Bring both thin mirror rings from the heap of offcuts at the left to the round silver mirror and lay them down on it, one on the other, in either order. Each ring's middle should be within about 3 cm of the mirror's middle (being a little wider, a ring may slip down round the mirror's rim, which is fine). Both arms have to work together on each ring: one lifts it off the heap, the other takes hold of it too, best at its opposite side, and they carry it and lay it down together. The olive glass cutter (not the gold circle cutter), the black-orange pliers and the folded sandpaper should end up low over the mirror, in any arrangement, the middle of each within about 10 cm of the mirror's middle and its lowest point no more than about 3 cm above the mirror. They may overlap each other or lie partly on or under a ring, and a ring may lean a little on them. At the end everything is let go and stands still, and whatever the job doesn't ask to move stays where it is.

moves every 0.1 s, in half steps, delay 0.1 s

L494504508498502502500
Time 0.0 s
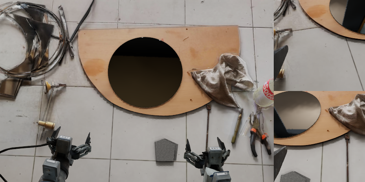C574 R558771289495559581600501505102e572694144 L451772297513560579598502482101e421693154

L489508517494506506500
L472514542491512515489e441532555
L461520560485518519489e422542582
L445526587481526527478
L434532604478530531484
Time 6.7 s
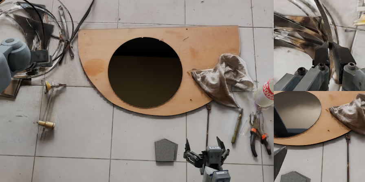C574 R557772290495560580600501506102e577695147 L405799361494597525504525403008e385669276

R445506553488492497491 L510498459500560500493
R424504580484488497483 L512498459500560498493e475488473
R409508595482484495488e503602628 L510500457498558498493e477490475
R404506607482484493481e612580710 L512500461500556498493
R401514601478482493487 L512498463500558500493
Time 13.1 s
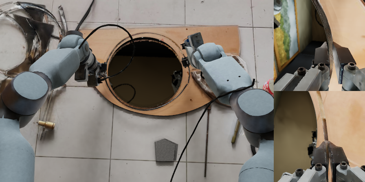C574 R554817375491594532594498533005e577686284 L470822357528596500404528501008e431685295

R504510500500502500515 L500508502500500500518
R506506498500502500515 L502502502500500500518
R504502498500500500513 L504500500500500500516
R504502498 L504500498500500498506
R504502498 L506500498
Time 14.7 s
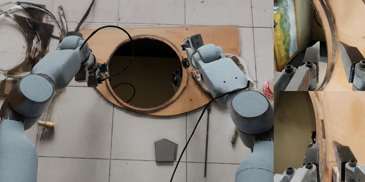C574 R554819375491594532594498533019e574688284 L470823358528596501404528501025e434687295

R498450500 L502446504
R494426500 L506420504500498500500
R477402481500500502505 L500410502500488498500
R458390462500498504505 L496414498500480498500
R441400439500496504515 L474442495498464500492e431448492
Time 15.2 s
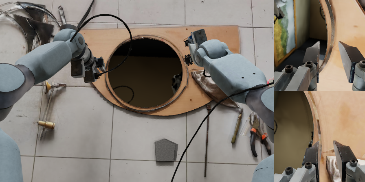C574 R556804372493594532595496531021e589677283 L466808358527596503404527493025e419674297

R434416431500496504513 L466464498498454500492e441466485
R436440433498496504509e538452492 L446488493498446502494
R451450447e524452501 L440494495498438500500
R472464469 L440498495498436500500
R485478479 L442498495498436502500
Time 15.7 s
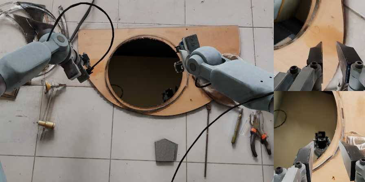C574 R545788359491594532595498532035e602665280 L455802359522597513416526453018e404667292

R493488490 L440498495498436502500
R498492498e495474512 L442496495498436500500
R500494502e491470517 L438498497498436500500
R500494504 L438498499498436502500e472520469
L438498499498436502500e476522469
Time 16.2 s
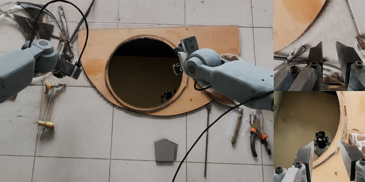C574 R543786357491594532595498532035e602661281 L437802359510597522457524413018e394668285

R496498500 L442498497498434500500
Re491478513 L438498499498434500500
Re489474515 L436498503500436502500
R500496502 L434504506500442502500
L442510507500448502500
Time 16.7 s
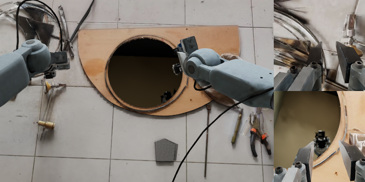C574 R543785357491594532594498533035e601658283 L419802358493598521518522404018e391674279

L447536515500460502500
Re489480511 L455560524500470500500
Re487476513 L461570522498482500500
L463566524500492502500
L473546517
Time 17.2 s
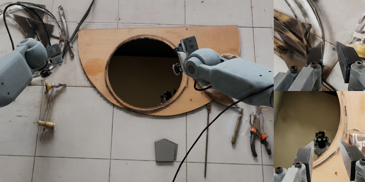C574 R543785357491594532595498532035e600656284 L410812362488598518542521412018e397682280

L478530509
L484512507
Re492488506 L494504502
Re494490506
hold
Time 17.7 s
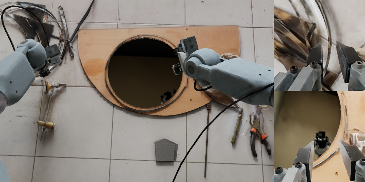C574 R543785356491594532595498532035e599655285 L407819365487598518543522413018e404687283

hold
hold
L498506500
L498512500500498500500
L498514500
L498512502
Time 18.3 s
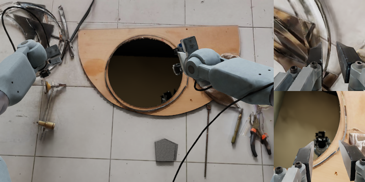C574 R543785356491594532595498532035e599654285 L406820365487598518544522413018e406688283

L496512502
L496512502500496500500
L496512500
L498512502
L496512502
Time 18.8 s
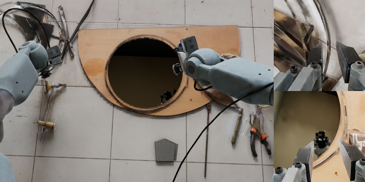C574 R543785357491594532595498532035e599654285 L406823365486598517545522413018e409690283

L496510502
L496508502
L496508500
L498510500
L498510502
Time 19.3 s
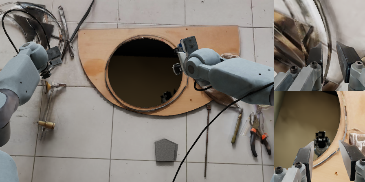C574 R543785357491594532595498532035e599654285 L406826365486598517545522413018e413692284

L496510502
L494508502
L494508500
L496508500
L498506500
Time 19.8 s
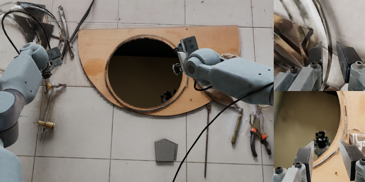C574 R543785357491594532595498532035e599654285 L405828366486598517545522413018e417694285

L498504500500500500482
L496504500500500500482
L498504500500500500490
L498502500500500500494
L498500498500500500494
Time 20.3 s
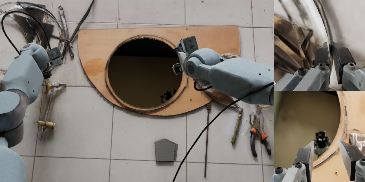C574 R543785357491594532595498532035e599654285 L405829366487598518545522413007e420695285

L498500498500500500494
hold
hold
hold
L502492500
L502484500
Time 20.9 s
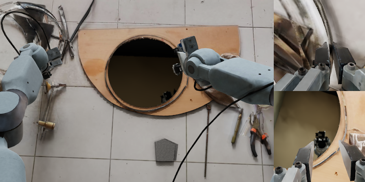C574 R543785357491594532595498532035e599654285 L405829366486598517545522413007e418694285

L502462504
L506446506
L512422505
Re490486509 L520408499
Re488484509 L526404499
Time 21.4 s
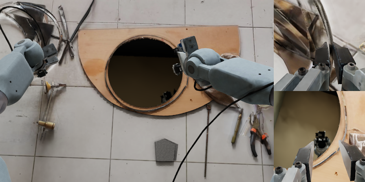C574 R543785357491594532595498532035e599654285 L403820364485597517546522414007e405687283

L528408494500506498494
L525432489500516498494
L517450487502524498494
R504502500 L511476475500534498494
L509488475500542500494
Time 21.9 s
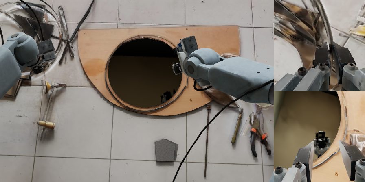C574 R543785357491594532594498533035e597652286 L406800362488597519535522409007e389674278

L506496472500550500494
Re490488507 L506498468500556500494
Re490488507 L502498466498558500494
L504498464498558500494
L504496466500558500494
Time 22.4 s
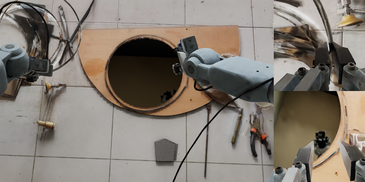C574 R543785357491594532594498533035e596651287 L407800355497598522493522403007e383668274

L502496466500558500494
R488500499502498500500 L504496466500560500494
R478502499504498502500 L504496468500560500494e483492479
R444502495506494504500 L502498466500558500494e485496479
R421504492508490506500 L504498468500556498494
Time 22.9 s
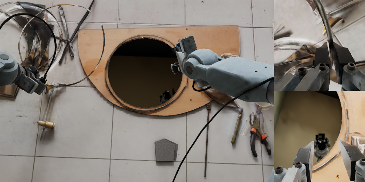C574 R540785358490593534594498533035e595652288 L408799345510598519438521424007e378663269

R383504488513486509500 L504498466500558498494
R369504489517486509500 L502498468500558500494
R363506485515486509500e462552510 L502498470500554500494
R371506485513486509500e466558504 L503496474500550498494
R399506487511490509500 L499496480500538500494
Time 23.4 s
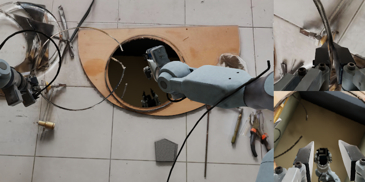C574 R512785357480587545590499544035e587659291 L409800336519598511409522466007e376661267

R417502492510492507500 L495496486500530500494
R450502499506496504500 L500496492500520500494
R466502498504498502500 L498498496502512500494
R488502501e500518494
R494502498e506516494
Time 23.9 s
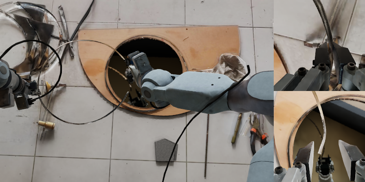C574 R496785356473583549588500548035e581665292 L409799332521598507403522486007e376660267

R502504496
L502496502
R502502498
R502502498
R502502498
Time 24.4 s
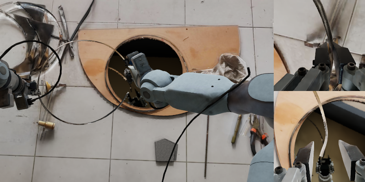C574 R496785356473583550588500548035e582667291 L409799332521597507403522486007e375660267

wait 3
R498506504
R495510510
R485522525500498500491
R480530535500498500491
R486532535500500500493e474540495
R492530528e481542489
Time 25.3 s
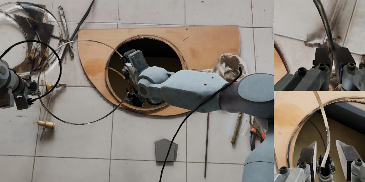C574 R493790360473583549587500549027e577670291 L409799332521597507403522486007e375660267

R495524518
R493512512
R494504508502500500473
R494500504500498500473
R494498502500498500483
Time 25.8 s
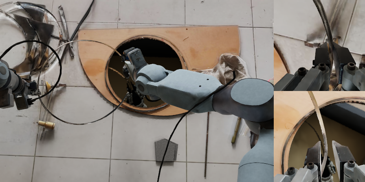C574 R492795363473583549587500549011e574676290 L409799332521597507403522486007e375660267

R500496504500500500495
R498496504502500500495
R498496504502500500495
R500496504
R498496504
R498498504
R500498504
hold
R508500504 L506502504
R516502507 L514504507
R537506512498502500495 L535508516
R553510515 L551512521498502500494
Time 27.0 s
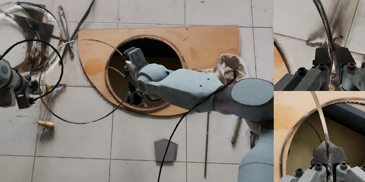C574 R494795364473583549587500549005e575676290 L411799334521597507403522486007e377660269

R579514522498506500495e543514480 L574514532e543512552
R593518525498506500495e549518473 L588516537498504498494e553514559
R605524524496508500495 L596518543498508500494
R610524526496506500495 L599520547498506500494
R612524528498506498495 L605522546498506500494
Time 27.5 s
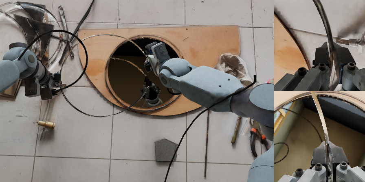C574 R515798371475584549589500546005e584677286 L431803343521598505403522490007e389665281

R614526528498506498495e531516478 L605522546
R612526526496506500495e527520477 L601522547498504498494
R611528524496508500495 L603520547498506498494
R599530525498506500495 L589526545
R587536521498506500495 L578530540500502500494
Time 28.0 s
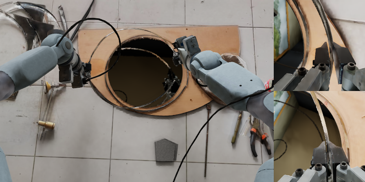C574 R543803379478584549591500542005e590680282 L457809354522597502403522494007e410674293

R559550511 L551546525e589536519
R536560504 L527554519e583540508
R512558495 L502552508
R504550494 L496546504
R500534494 L494530504
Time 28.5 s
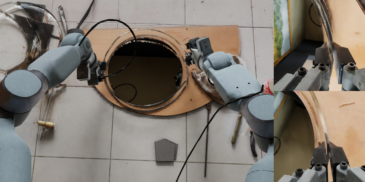C574 R554814382479585549592500540005e583687281 L468820358523597501403523495007e429683296

R502524494 L494518502
R502514494498500500515 L496508502500500500519
R502510494498500498515 L496504502500500500519
R502508492498500498513 L496502502500500500516
R498506492 L498502500500500500505
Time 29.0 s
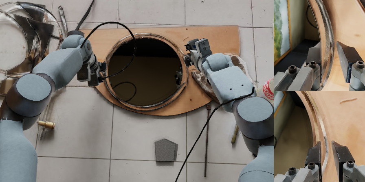C574 R554817382479585549592500540017e578691280 L468823359523597502403523495022e433687295

R498506492
R498506492e504508494
R498506494
R500504496
R504502498
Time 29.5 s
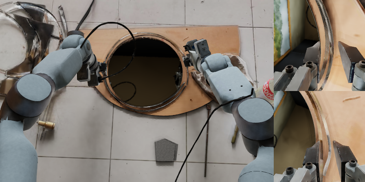C574 R553818381479585548592500540019e578692280 L468823359523597502403523495024e433687295

hold
hold
hold
hold
hold
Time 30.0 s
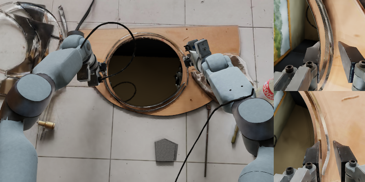C574 R554818381479585548592500540019e578692280 L468823359523597502403523495024e433687295

R502490498 L498488500
R502480496 L498478500
R498450500 L500450500
R488426501 L504428498
R477416479500502502500 L481408489
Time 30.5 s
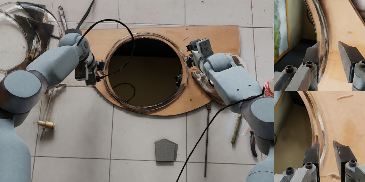C574 R556813380481586548592499539019e586687279 L465817358521598502402521494024e426681295

R465420454500504502500 L463400476
R447452411498504502500e582478456 L430410466e397408486
R440476387498506500500e567504444 L420420458e405414475
R433496365498508500507 L415434455
R434500361498508500507 L422440460
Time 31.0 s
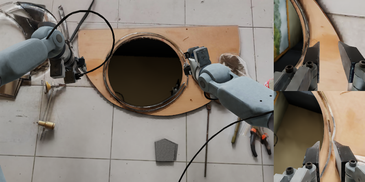C574 R552800366487586550594496533019e604679272 L451798354522597502403522494024e404662294

R437500363498510500507 L446450469
R443500365498510498500 L457458476
R443502365498510498505e511544449 L475472483e481462489
R445502365496510498500e505552446 L485482489e494466500
R447504363496512498511 L494490494
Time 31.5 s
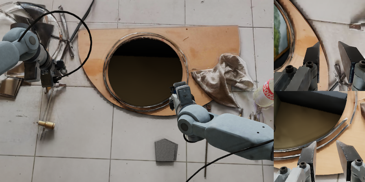C574 R540801330497587550597491522029e611687260 L434786347523597502403523495024e390651286

R447500369498512498510 L500496496
R445502367498510498507 L504498498
R447504365498510498500e477560451 L504498498e513482511
R449508367498510498500e471566445 L504498500e515478515
R451512366496510498500
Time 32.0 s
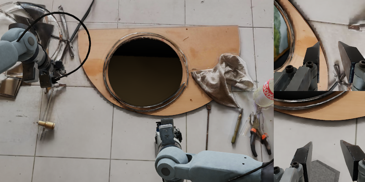C574 R530802298506587549599487511039e607699249 L434786346523597502403523495024e391648287

R458532394498508500500
R465556416498506500500
R485570451e466544460 Le517480513
R492568472e472534461 Le519478517
R501550490 L496498502
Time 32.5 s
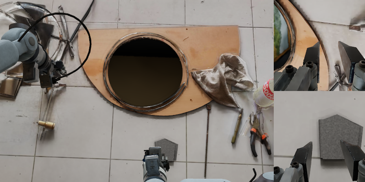C574 R522812277509587548599486506039e599711240 L434786346523597501403523495024e393646288

R500532496
R498514502
R498506500 Le511488509
Le511488509
R496500502
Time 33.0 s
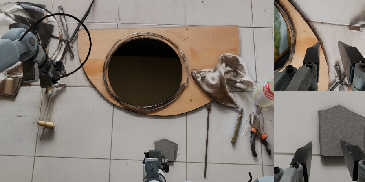C574 R522818276510587547599486505039e596714237 L434786346523597501403523495024e394644290

hold
hold
hold
hold
hold
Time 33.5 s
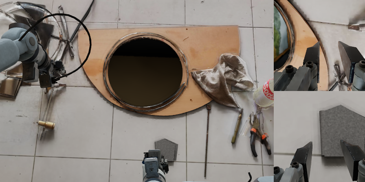C574 R522818276510587547599486505039e596714237 L434786346523597501403523495024e395643290

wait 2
R500504504
R500510508
R501510510
R503510512
R503510512
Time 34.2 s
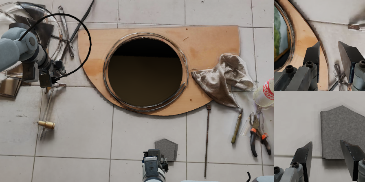C574 R521819277510587547599486505039e596714237 L434786346523597502403523495024e395643290

R503508510
R503508510
R501510512
R503510512e495506490
R503510510e495506490
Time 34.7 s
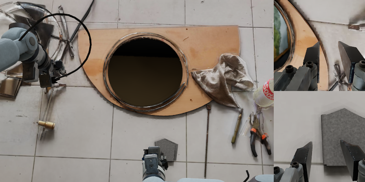C574 R522822280510587548599486505039e595715238 L434786346523597502403523495024e395643290

R502514504
R502512504
R502512504
R504514504
R504512504
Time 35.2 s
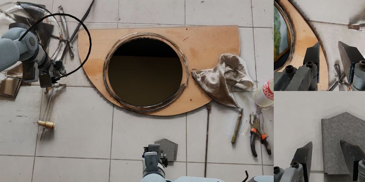C574 R522824282510587548599486505039e594715237 L434786346523597502403523495024e395643290

R504510504
R500510504
R502510504
R500500500
R500500500
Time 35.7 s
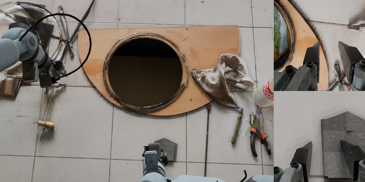C574 R522826283510587548599486505039e593716237 L434786346523597502403523495024e395643290

hold
hold
R500500500500500500460
R500500500500500500460
R500500498500500500471
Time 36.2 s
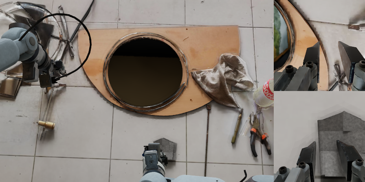C574 R522826283510587548599486505029e593716238 L434786346523597502403523495024e395643290

R504502498500500500490
R506502498500500500491
R504502498500500500491
R502502498500500500491
hold
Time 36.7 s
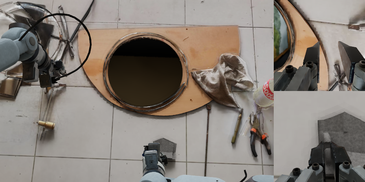C574 R522826283510587548599486505009e593716238 L434786346523597502403523495024e395643290

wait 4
R502490498
R502482500
R502456502
R500432506
R497402518
R493384526500498502491e536476496
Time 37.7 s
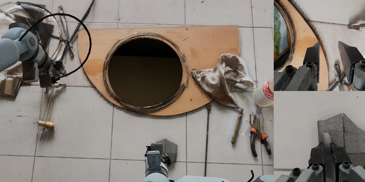C574 R524820282511587547599485505009e597713237 L434786346523597502403523495024e395643290

R479388559502492504491e524480507
R470400582502490504491
R460432616502488502491
R451460639504486502491
R448484645504484502491e455502559
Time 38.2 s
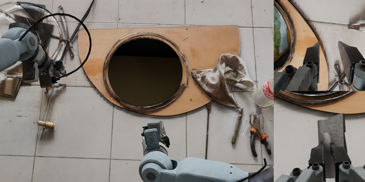C574 R520798296507588547598486512009e601708243 L434786346523597502403523495024e395643290

R454496643502486500491e449500557
R456500643502486500491
R456500647504486500491
R457510639502488498491
R453520629502488498491
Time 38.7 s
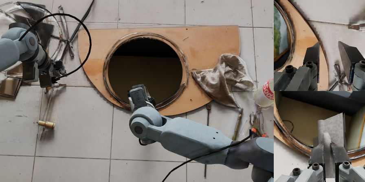C574 R505798332498588548595487528009e587707260 L434786346523597502403523495024e395643290

R453544599502490498491
R460568570502492498491e416490547
R466582532e421500528
R477576515
R482566501
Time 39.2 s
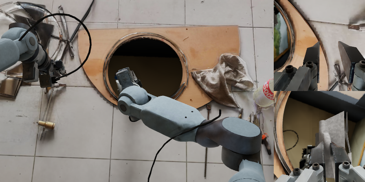C574 R493812350494587548593487535009e568705271 L434786346523597502403523495024e395643290

R482558493
R488536497
R492520498
R494506502500500500531
R496502500500500500531
